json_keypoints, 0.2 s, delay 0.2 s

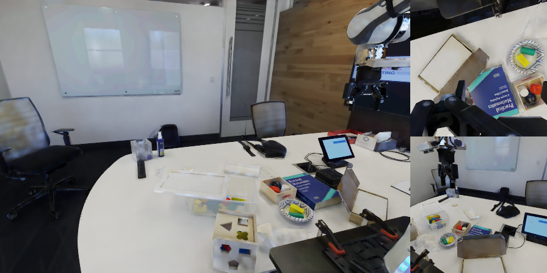R 372 -189 509, -19 1 -98, 32 95 -5, 88. Camera -164 604 670, 90 -28 -35, -29 -96 2
{"arm": {"points": [394.6, -189.5, 626.9, 355.0, -239.5, 511.9, 389.6, -137.7, 506.2]}}

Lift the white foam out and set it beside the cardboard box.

{"arm": {"points": [376.3, -230.0, 555.5, 340.7, -268.0, 434.7, 389.7, -172.3, 438.1]}}
